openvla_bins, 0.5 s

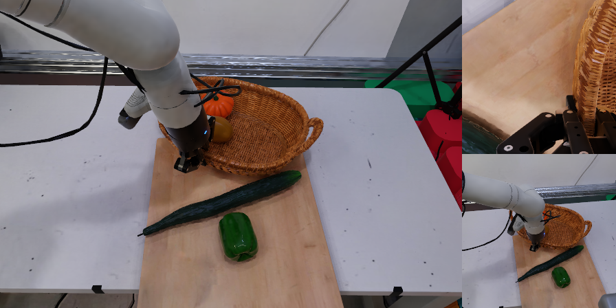R -61 9 717, 12 41 90, 43 -84 33, 15. Camera 627, 1 -65 -76

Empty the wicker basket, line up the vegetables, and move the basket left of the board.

119 114 112 127 130 131 0
